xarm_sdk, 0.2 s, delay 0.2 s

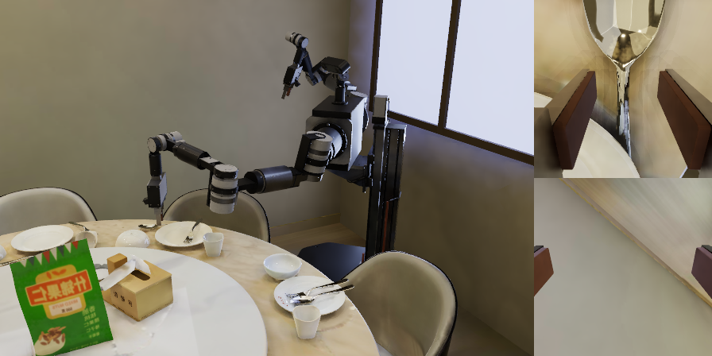R 449 -440 309, 32 0 -95, 1 100 0, 74. L 595 678 36, 0 -1 -100, 34 -94 1, 32. Base. Head 46 34. Camera -354 2207 843, 31 -89 -34, -95 -33 0
right.set_servo_cartesian([449.4, -440.3, 308.8, 179.9, 18.4, 179.3])
right.set_gripper_position(850)
left.set_servo_cartesian([594.8, 677.7, 36.1, 179.5, -0.1, 20.0])
left.set_gripper_position(371)
base.move(0.0, 0.0, 0.0)
head.move(45.9, 34.3)

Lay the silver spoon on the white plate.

right.set_servo_cartesian([449.4, -440.4, 308.6, 179.9, 18.4, 179.3])
left.set_servo_cartesian([594.4, 678.3, 18.7, 179.8, 0.1, 20.0])
left.set_gripper_position(0)
